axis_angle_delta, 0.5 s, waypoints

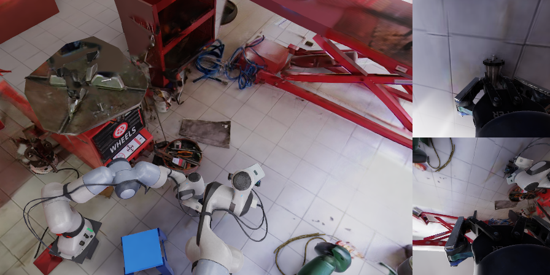R 349 -432 -99, 49 -1 -87, -1 100 -2, 88. L 395 -204 -674, -5 -14 -99, 19 97 -15, 33. Camera -377 -455 1252, 55 16 -82, 28 -96 0

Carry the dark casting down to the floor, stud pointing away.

left position: 0.1 -0.2 0.0; rotation: -0.56 -0.64 0.53 0.3; gripper: 0.0
